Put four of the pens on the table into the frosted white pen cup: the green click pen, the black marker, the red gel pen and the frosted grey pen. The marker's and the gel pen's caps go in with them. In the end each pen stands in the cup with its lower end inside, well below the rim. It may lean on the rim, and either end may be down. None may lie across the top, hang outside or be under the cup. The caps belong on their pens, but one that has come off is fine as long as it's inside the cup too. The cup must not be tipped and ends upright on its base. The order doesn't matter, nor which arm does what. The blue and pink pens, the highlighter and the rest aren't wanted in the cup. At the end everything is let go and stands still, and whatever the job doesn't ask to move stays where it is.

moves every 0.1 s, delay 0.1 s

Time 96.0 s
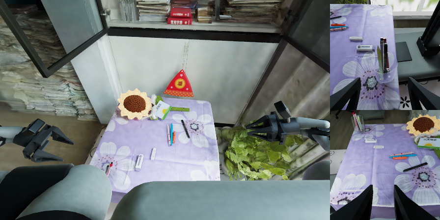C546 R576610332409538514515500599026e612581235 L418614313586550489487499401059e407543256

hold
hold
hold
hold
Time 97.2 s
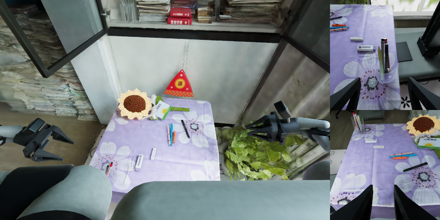C546 R576610332409538514515500599026e612581235 L418614313586550489487500401059e407543257

hold
hold
hold
hold
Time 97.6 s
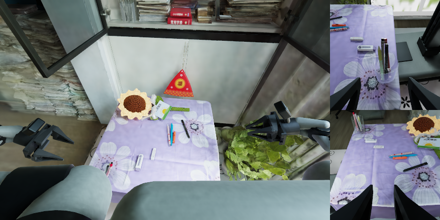C546 R576610332409538514515500599026e612581235 L418614313586550489487500401059e407543257

done
